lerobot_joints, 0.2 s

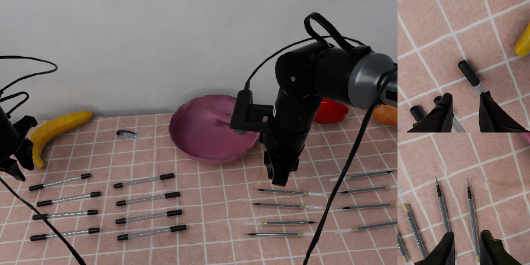R joints 29 118 -94 1 62 -47, 387 -81 90, 9 7 -99, 96 -26 7, 18. L joints 15 124 -99 -2 67 -56, 426 395 70, 2 1 -100, 94 -34 2, 20. Camera 22 23 557, 70 4 -71, -1 -100 -7
{"right_j1.pos": 29.0, "right_j2.pos": 118.5, "right_j3.pos": -93.9, "right_j4.pos": 0.8, "right_j5.pos": 62.0, "right_j6.pos": -46.8, "right_grip.pos": 18, "left_j1.pos": 14.7, "left_j2.pos": 124.3, "left_j3.pos": -98.7, "left_j4.pos": -2.2, "left_j5.pos": 67.2, "left_j6.pos": -56.1, "left_grip.pos": 20}

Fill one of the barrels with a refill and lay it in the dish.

{"right_j1.pos": 29.3, "right_j2.pos": 122.2, "right_j3.pos": -98.9, "right_j4.pos": 0.1, "right_j5.pos": 65.7, "right_j6.pos": -50.2, "right_grip.pos": 18, "left_j1.pos": 14.5, "left_j2.pos": 124.5, "left_j3.pos": -99.2, "left_j4.pos": -2.5, "left_j5.pos": 67.5, "left_j6.pos": -68.3, "left_grip.pos": 20}
